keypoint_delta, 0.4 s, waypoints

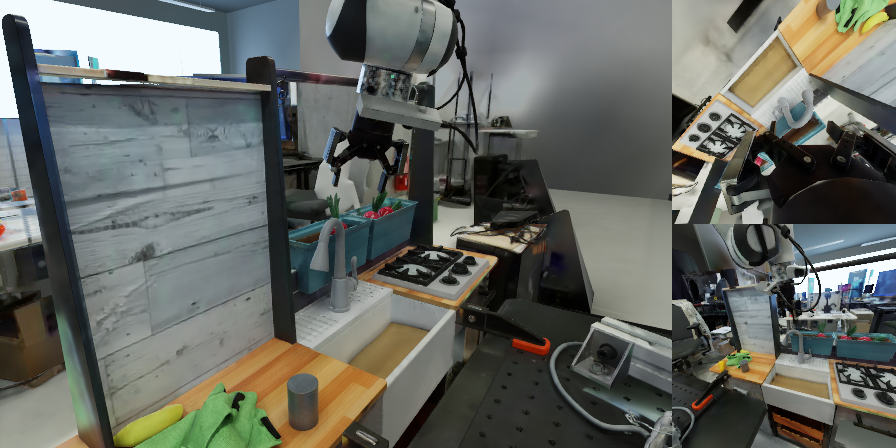R 41 131 734, -21 97 15, -96 -17 -24, 85. Camera 416, 0 26 97, 100 0 0

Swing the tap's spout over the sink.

R496516529498502502489493507
